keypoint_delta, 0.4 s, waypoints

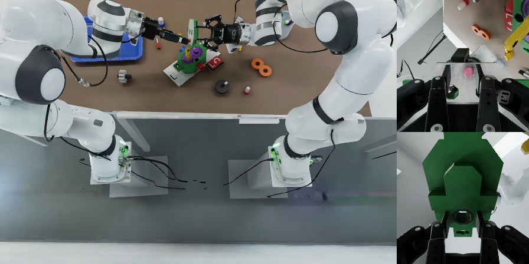R 7 770 649, -91 -34 -25, -6 69 -72, 40. L -44 799 637, 94 34 -11, -17 70 69, 36. Camera 1001, 1 95 31, 100 -1 0

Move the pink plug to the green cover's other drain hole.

R500500500497527472502473528 L506506506501497495499503500
